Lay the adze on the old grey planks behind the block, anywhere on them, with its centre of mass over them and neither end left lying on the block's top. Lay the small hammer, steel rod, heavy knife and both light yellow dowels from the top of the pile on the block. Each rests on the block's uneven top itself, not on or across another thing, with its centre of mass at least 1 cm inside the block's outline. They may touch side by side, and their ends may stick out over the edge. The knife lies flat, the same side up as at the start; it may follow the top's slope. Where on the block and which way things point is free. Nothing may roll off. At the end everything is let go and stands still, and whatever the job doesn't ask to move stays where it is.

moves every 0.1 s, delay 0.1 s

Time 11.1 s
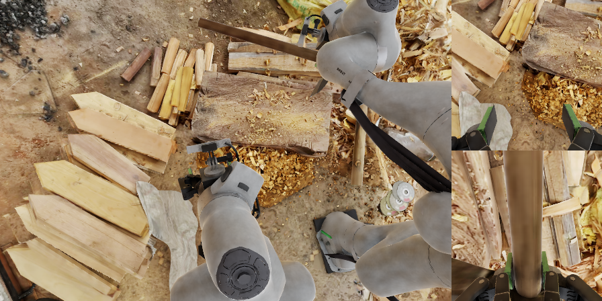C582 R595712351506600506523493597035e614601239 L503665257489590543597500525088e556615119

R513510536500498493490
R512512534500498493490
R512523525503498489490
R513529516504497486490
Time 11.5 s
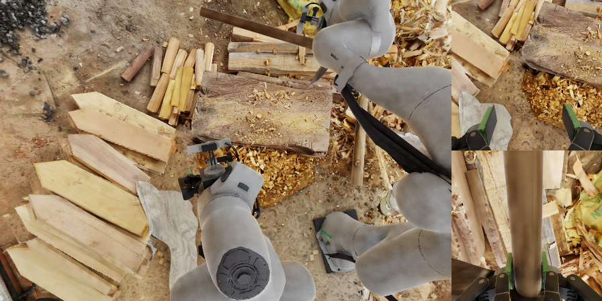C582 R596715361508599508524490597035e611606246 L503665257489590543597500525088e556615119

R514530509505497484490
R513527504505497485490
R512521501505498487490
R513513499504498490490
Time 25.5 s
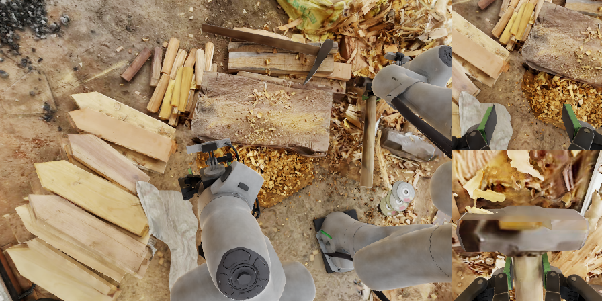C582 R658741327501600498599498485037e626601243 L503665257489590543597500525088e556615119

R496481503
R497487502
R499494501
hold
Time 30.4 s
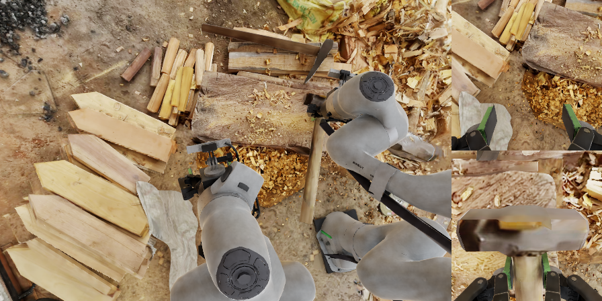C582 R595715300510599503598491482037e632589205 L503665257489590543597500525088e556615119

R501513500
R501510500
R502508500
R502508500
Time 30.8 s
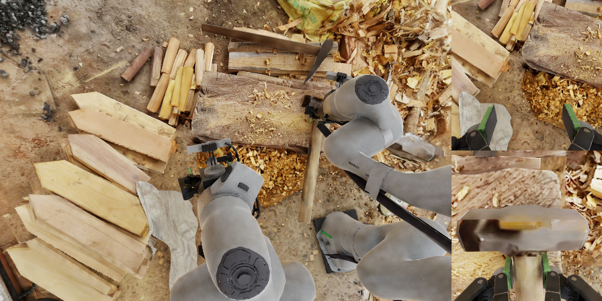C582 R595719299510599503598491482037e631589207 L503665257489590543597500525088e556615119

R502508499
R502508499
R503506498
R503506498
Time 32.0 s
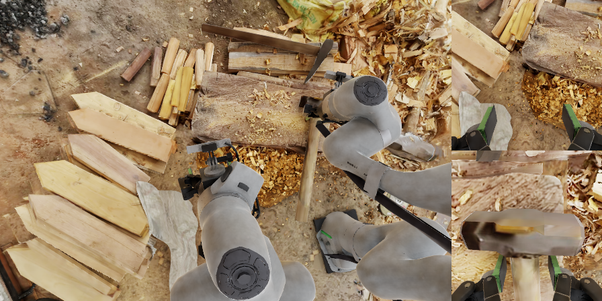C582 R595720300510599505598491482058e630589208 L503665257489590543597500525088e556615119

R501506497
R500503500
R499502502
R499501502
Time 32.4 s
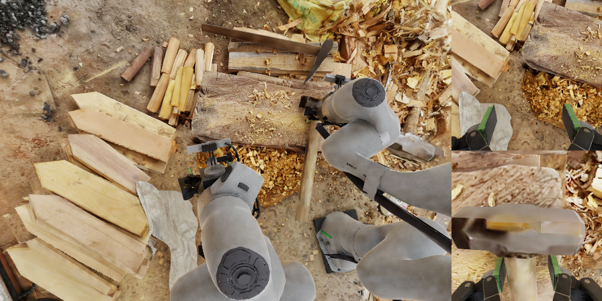C582 R596722299511599503598490483058e630589208 L503665257489590543597500525088e556615119

R499500502
R498499503
R498499503
R498499502
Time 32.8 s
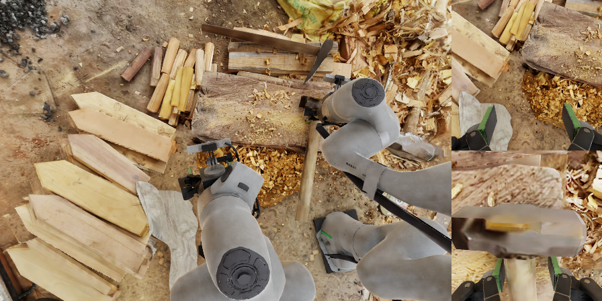C582 R596722299511599503598490484058e630589209 L503665257489590543597500525088e556615119

R499499502
hold
hold
hold
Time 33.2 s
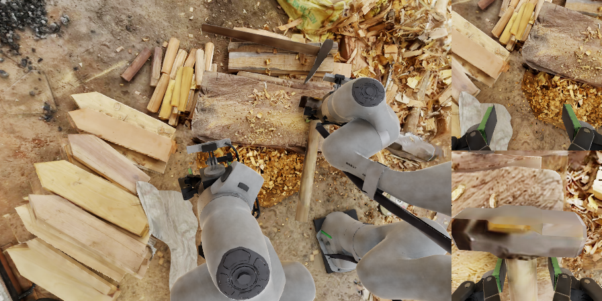C582 R596722299511599503598490484058e630589209 L503665257489590543597500525088e556615119

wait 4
R498488499
R496477498
R499457498
R503439497
R518441499499502501474
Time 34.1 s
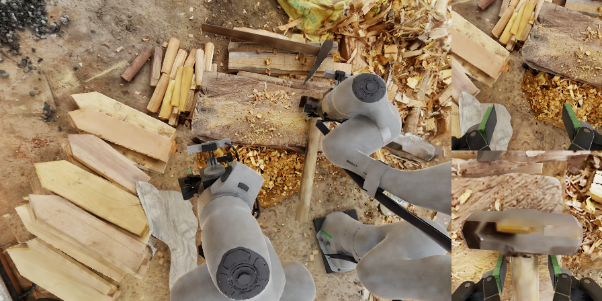C582 R595717301512599503598489484058e631589207 L503665257489590543597500525088e556615119

R531450500500503503474
R539464501499503503474
R545480502498503503490
R546490504498503503500
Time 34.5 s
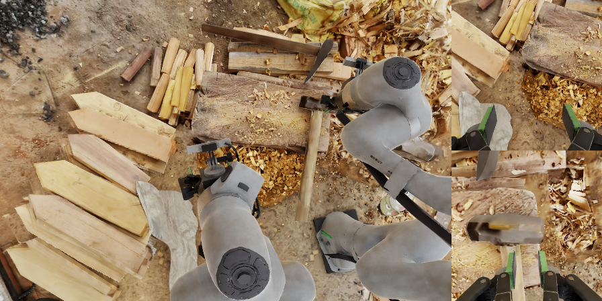C582 R603703304510599504598490482032e636589200 L503665257489590543597500525088e556615119

R546495506498503503500
R532497502498502502500
R531497504499502502500
R532497506
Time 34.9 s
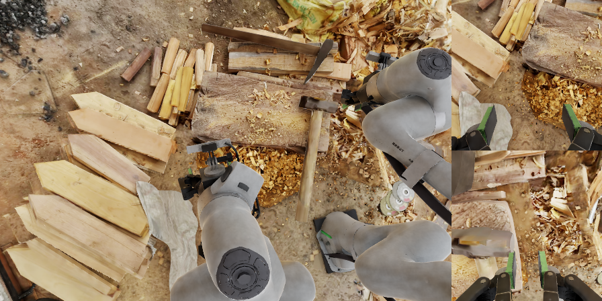C582 R616702308509600503598492480032e638589199 L503665257489590543597500525088e556615119

R539498509499502502500
R531499507
R534500509499502502500
R535501511499502502500
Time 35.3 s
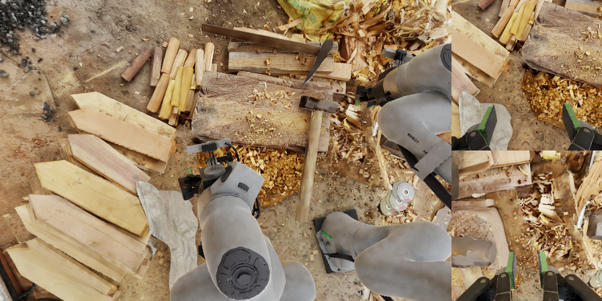C582 R627701310507600503597494479032e639589200 L503665257489590543597500525088e556615119

R540501514499502502500
R530501511499502502500
R530502512499503502500
R532502513499503502500
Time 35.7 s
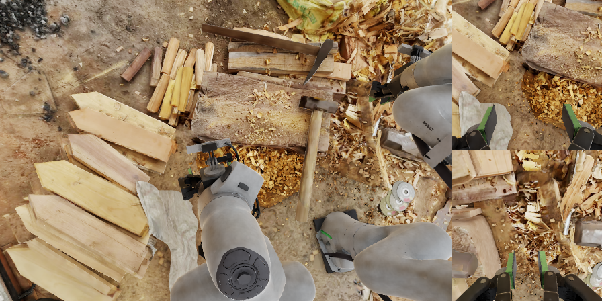C582 R638701314507600502597494477032e639589202 L503665257489590543597500525088e556615119

R538502515499503503500
R530501512499502503500
R532503513499502502500
R533504514499503502500
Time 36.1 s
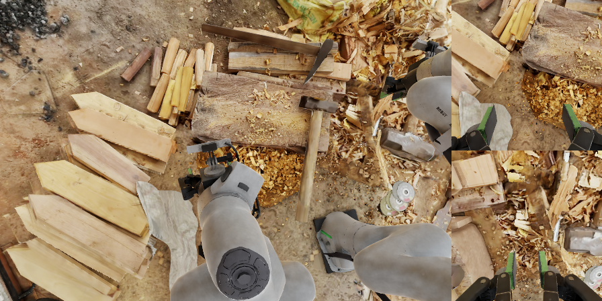C582 R648701317505600501597495475032e638589207 L503665257489590543597500525088e556615119

R538505515499503503500
R530504512500503502500
R531510513500503502500
R531516513500503502500
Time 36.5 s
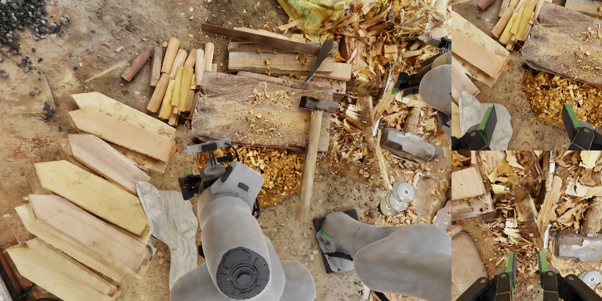C582 R659702321503600501596497473032e637590212 L503665257489590543597500525088e556615119

R535521515500502503500
R528518512
R525524511499502501500
R522530511
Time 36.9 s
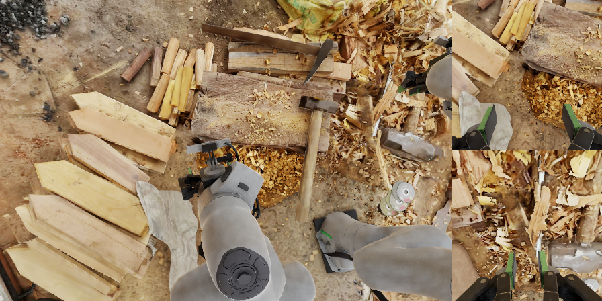C582 R668707324501600500596499472032e636591220 L503665257489590543597500525088e556615119

R522536511
R518528508
R516529507500502500500
R512527507
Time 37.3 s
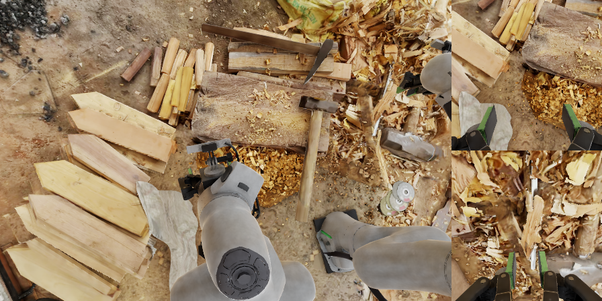C582 R673717326501600499596499471032e634594229 L503665257489590543597500525088e556615119

R510525506501502501500
R509523505
R507519505
R504512505
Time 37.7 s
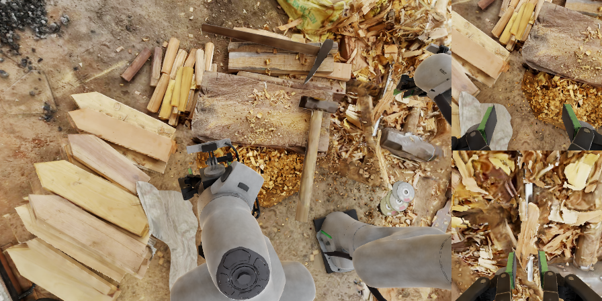C582 R676725327501600499595499470032e633597236 L503665257489590543597500525088e556615119

R503509505
R502507505501501501500
R502507504
R503508504
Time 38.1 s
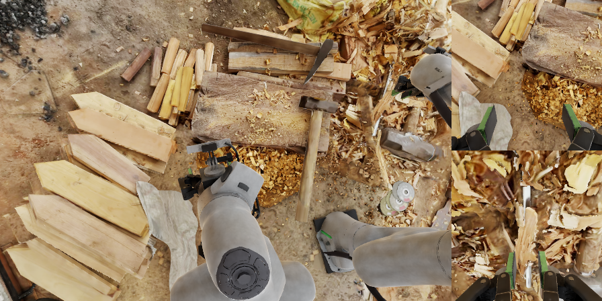C582 R677728328501600499595499470032e632599239 L503665257489590543597500525088e556615119

R503509504
R503509504501502501500
R502506504
R501503504
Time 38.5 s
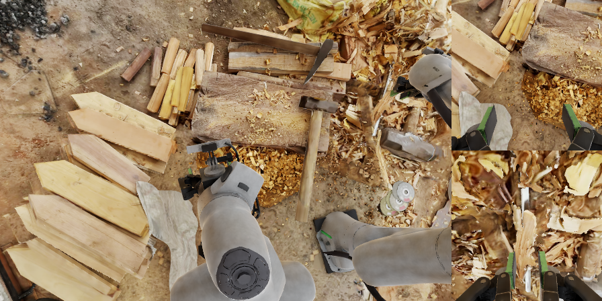C582 R678731328500600499595500470032e632600241 L503665257489590543597500525088e556615119

R501500504
R500499503
R500499502
hold
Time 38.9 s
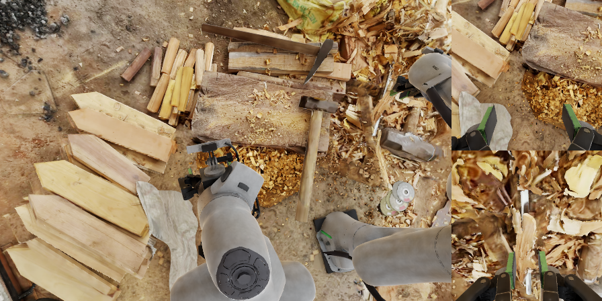C582 R678732329500600499595500469032e632601242 L503665257489590543597500525088e556615119

hold
hold
hold
R500511500
R500522500
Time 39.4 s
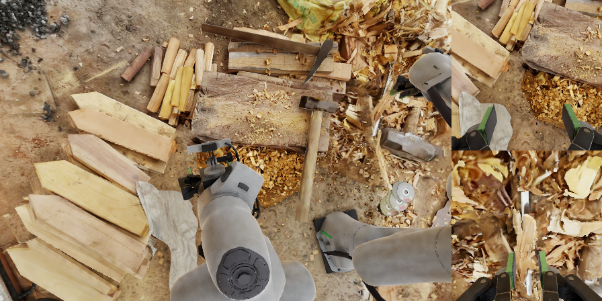C582 R678732329499600500595501468032e632601243 L503665257489590543597500525088e556615119

R500531500
R500536499
R500527498
R500523499
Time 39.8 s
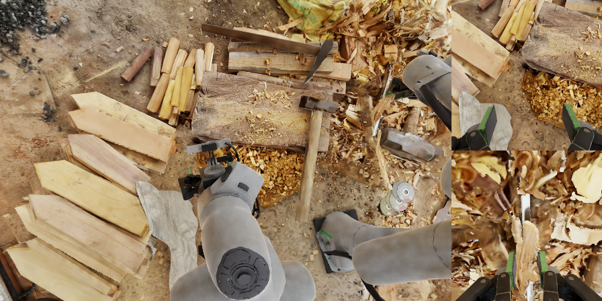C582 R678739330499600500595501468032e632603247 L503665257489590543597500525088e556615119

R500518500
R500512501
R500511501
R500511501
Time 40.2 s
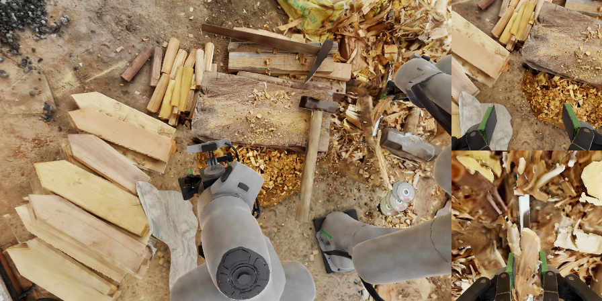C582 R678745329499600500595500468032e632606250 L503665257489590543597500525088e556615119

R500509501
R500508501
R500508501
R500507502
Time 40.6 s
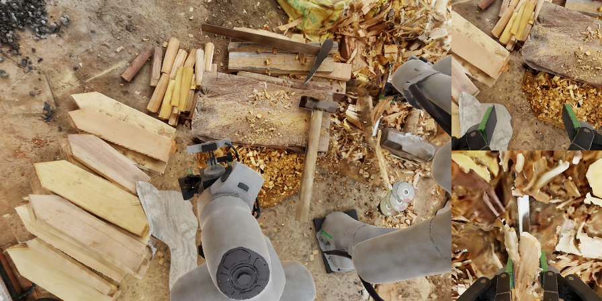C582 R678748329499600500595500468032e632607252 L503665257489590543597500525088e556615119

R500507502
R500507502
R500507501
R500505501
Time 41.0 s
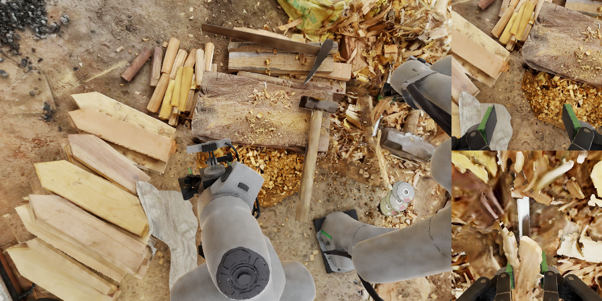C582 R678750329499600500595501468032e632608253 L503665257489590543597500525088e556615119

R499503501
R499503501
R500503501
R499503501
R499503501
R500503501
R499503501
R499501501
R500498501
R500498501500499500468
R499498501500499500468
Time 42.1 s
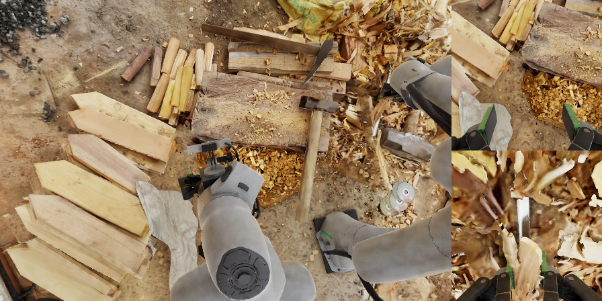C582 R678750329499600500595501468032e632608253 L503665257489590543597500525088e556615119

R499498501500499500468
R499499500499499500484
R499499499499500500487
R499499499499500500487
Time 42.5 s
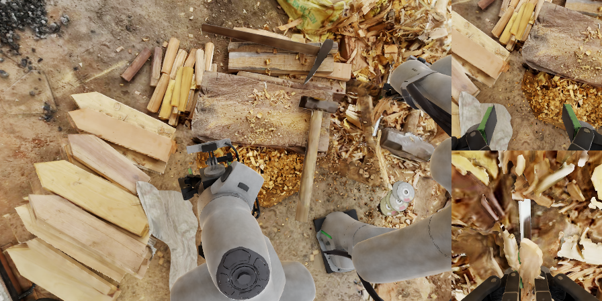C582 R678749330499600500595501469013e632608253 L503665257489590543597500525088e556615119

R499499499499500500487
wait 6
R499492499
R500484499
R500471499
R501459499
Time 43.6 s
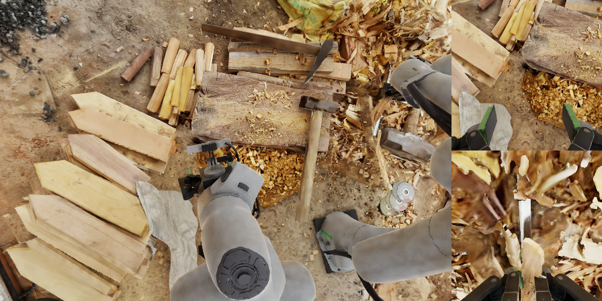C582 R678749330499600499595500469013e632608252 L503665257489590543597500525088e556615119

R500453499
R499452498
R497464497
R497477496
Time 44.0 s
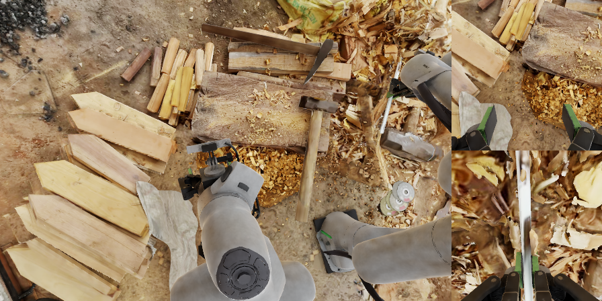C582 R679738330499600498595500469013e633605248 L503665257489590543597500525088e556615119

R497488495
R498495495
R498496494
R498496495
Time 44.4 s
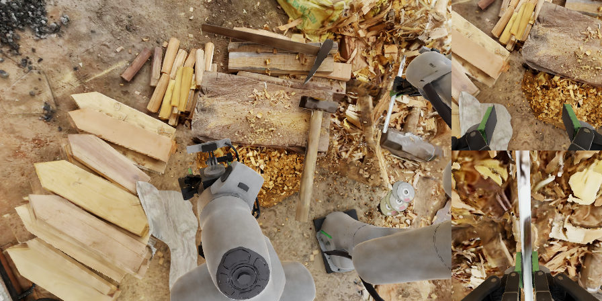C582 R679735330499600498595500469013e633603245 L503665257489590543597500525088e556615119

R498495497
R499495499
R500496500
R501498501
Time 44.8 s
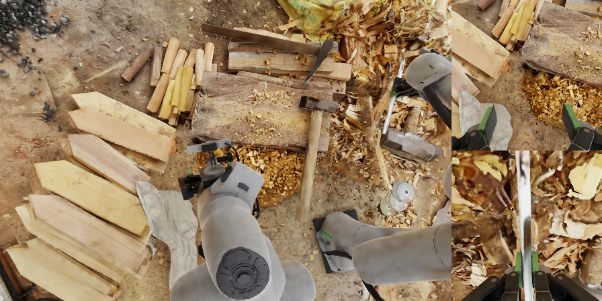C582 R678734329499600498595500469013e632602244 L503665257489590543597500525088e556615119

hold
R502501502
R502502502
R501502502
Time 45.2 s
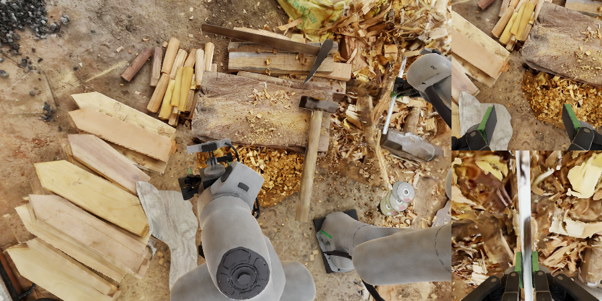C582 R678734329499600499595501468013e633601243 L503665257489590543597500525088e556615119

R501502501
R501502501
R494491500
R487481499500499500490
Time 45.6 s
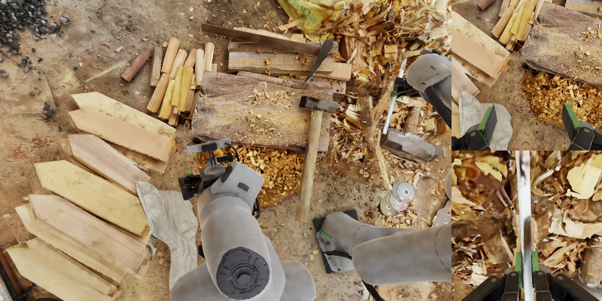C582 R678734329499600499595500468013e633601243 L503665257489590543597500525088e556615119

R474462498500498500490
R462446495
R451435491500498503490
R444431487500498504490
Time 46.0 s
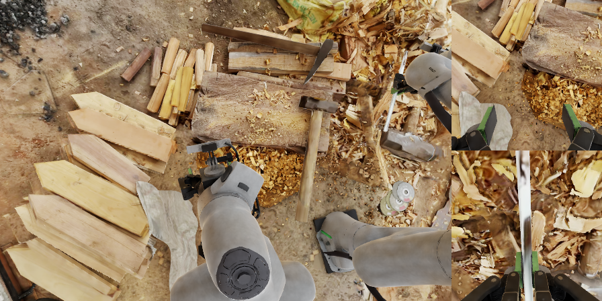C582 R673725330503600499595497470013e632598237 L503665257489590543597500525088e556615119

R439437484500498504490
R435445482500498503490
R438461483499498503490
R442474485499497502490
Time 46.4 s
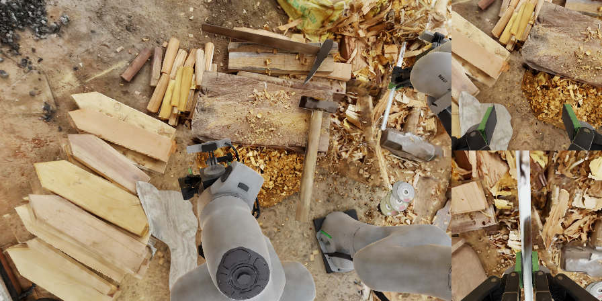C582 R656707328501600501596499472013e634592222 L503665257489590543597500525088e556615119

R447483487499497501490
R463489489
R464492490
R462493490
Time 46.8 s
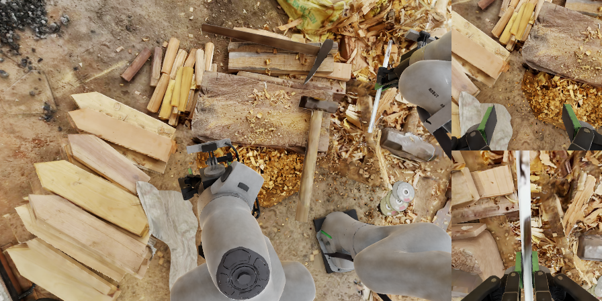C582 R640703325500600501597500475013e635590214 L503665257489590543597500525088e556615119

R456493489498499501490
R463493490
R461493490
R460494490
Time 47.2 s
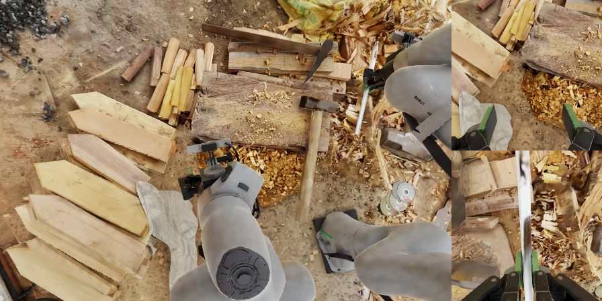C582 R629702323500600501597500476013e634590212 L503665257489590543597500525088e556615119

R456494489498499501490
R463494490
R462494490
R460494490498499501490
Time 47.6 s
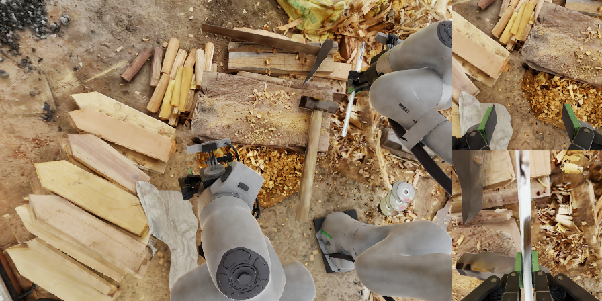C582 R617702321500600501597500477013e633590211 L503665257489590543597500525088e556615119

R455494489
R462494490
R460494490498499501490
R459494490
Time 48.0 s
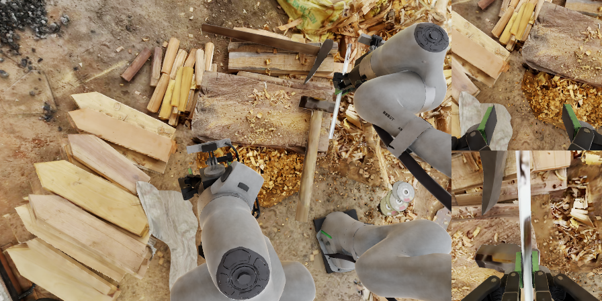C582 R606702319501600502598500478013e631589211 L503665257489590543597500525088e556615119

R454494490
R461495491498499502490
R459495492497499502490
R457495493497499502490
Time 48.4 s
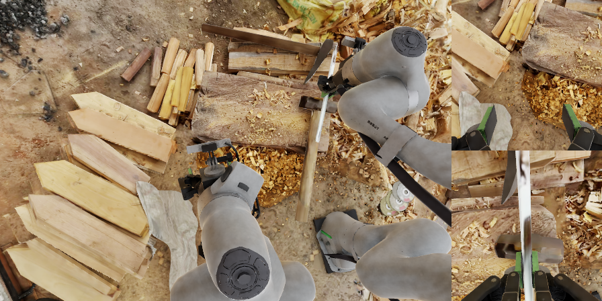C582 R594702316501600502598499480013e629589211 L503665257489590543597500525088e556615119

R452495494497500502490
R458496496497500502490
R455497497497500502490
R453498498496500502490
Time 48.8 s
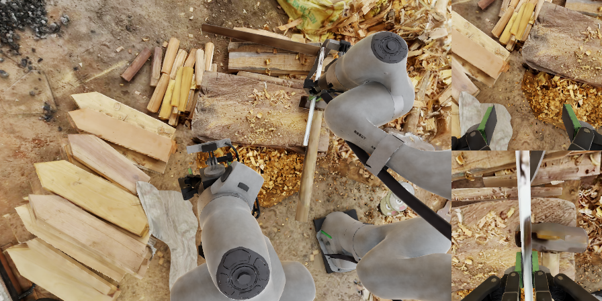C582 R584701313501600503598499482013e628589211 L503665257489590543597500525088e556615119

R448499498496500502490
R455500499495501502490
R453501498495501502490
R452502498495500502490
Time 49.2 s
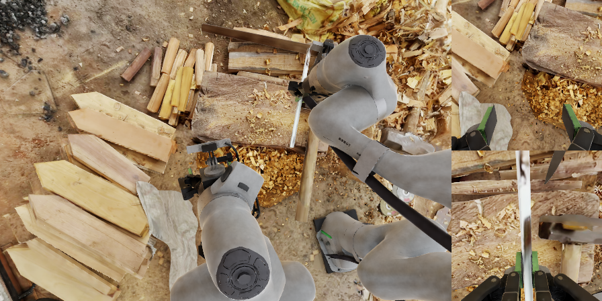C582 R572701312501600504599499483013e625590212 L503665257489590543597500525088e556615119

R447502497495500502490
R455501497495500502490
R454507497495500502490
R454513496494501502490
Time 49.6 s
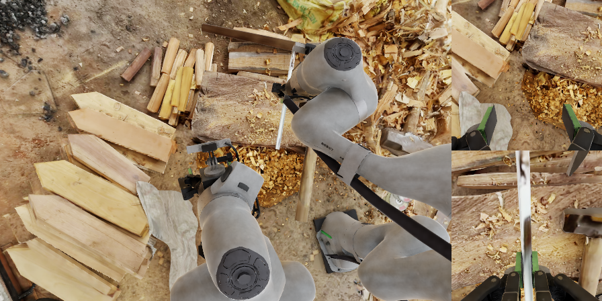C582 R561701310501600505599500484013e621591215 L503665257489590543597500525088e556615119

R457515497494501502490
R464527498495501502490
R472535501495501503490
R479537502496502503490
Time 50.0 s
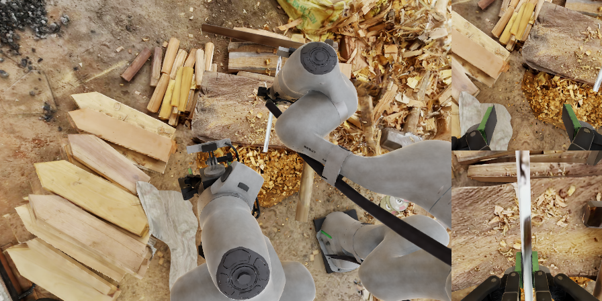C582 R552706308502600503599499485013e616592218 L503665257489590543597500525088e556615119

R485535503496502503490
R488531501496502503490
R489524500497502503490
R489520499497502503490
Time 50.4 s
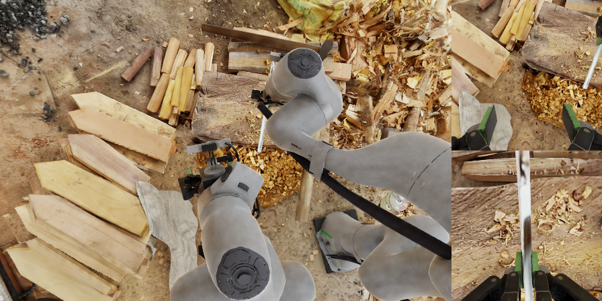C582 R550715309502600502599498485013e612594223 L503665257489590543597500525088e556615119

R490517498497502503490
R491515497497502503490
R491513497497502503490
R491512497497502503490
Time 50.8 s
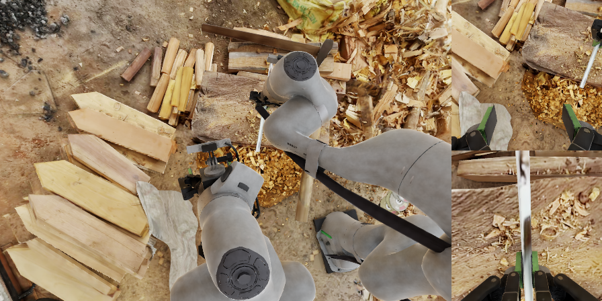C582 R550719310502600502599498485013e610595225 L503665257489590543597500525088e556615119

R491512497497502503490
R491513497497502504490
R491513497497502504490
R492511497497502503490
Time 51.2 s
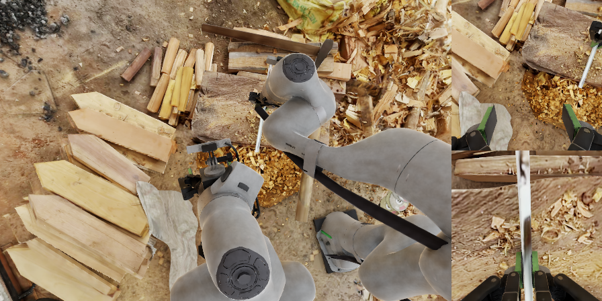C582 R549721310502600503599498485013e610596226 L503665257489590543597500525088e556615119

R492509497497501503490
R492506497497501503519
R492505497497501503519
R492505497497501503519
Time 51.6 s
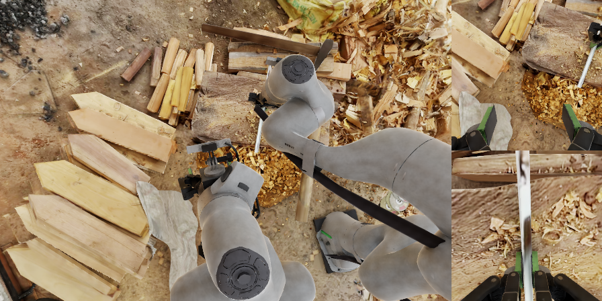C582 R549723309502600503599498485017e609596226 L503665257489590543597500525088e556615119

R492505497497502503511
R494505497497501502500
R496505499
R498505501
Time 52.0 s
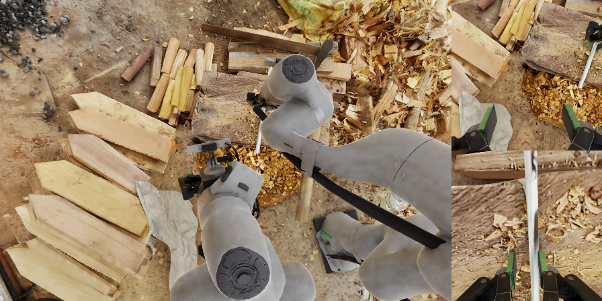C582 R548723308500600501599500483032e609596226 L503665257489590543597500525088e556615119

R499504501
R499504502
R499502502
hold
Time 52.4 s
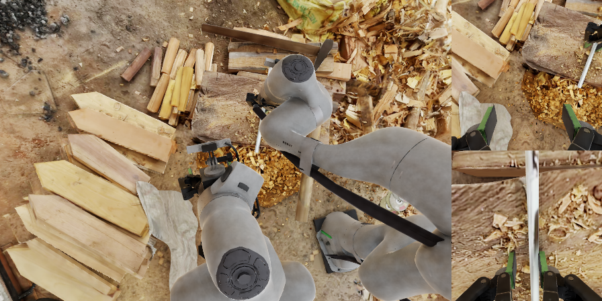C582 R547724308500600500599500484032e608597227 L503665257489590543597500525088e556615119

hold
R500498500
R501498499
R501498499
